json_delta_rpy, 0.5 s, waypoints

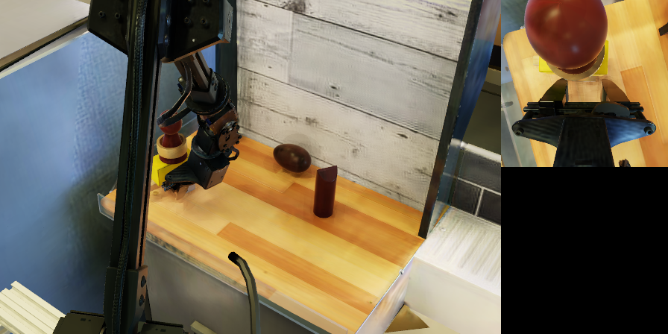R 319 223 25, 10 39 -91, 97 -25 0, 40. Camera -185 -262 601, 62 48 -62, 61 -79 0

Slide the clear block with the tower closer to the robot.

{"arm": {"position": {"x": -0.8, "y": 5.2, "z": -7.1}, "rotation": {"roll": -0.1, "pitch": 0.5, "yaw": -0.4}, "grip": 0.70}}
